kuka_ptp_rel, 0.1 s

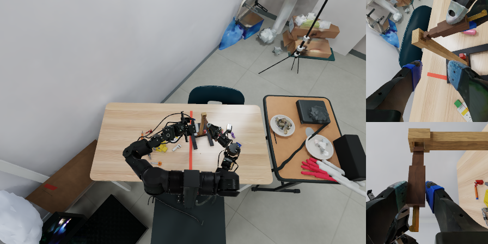R joints 8 -3 23 100 85 -15 -68, 356 -90 297, 72 70 -1, -1 -1 -100, 19. L joints -58 -41 56 113 -36 -22 46, 347 -15 336, 56 -66 -50, -77 -19 -61, 31. Camera -160 24 1328, 46 2 -89, 4 -100 0

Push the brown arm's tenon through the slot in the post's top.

R: GRIP(0.0)
L: GRIP(30.9)
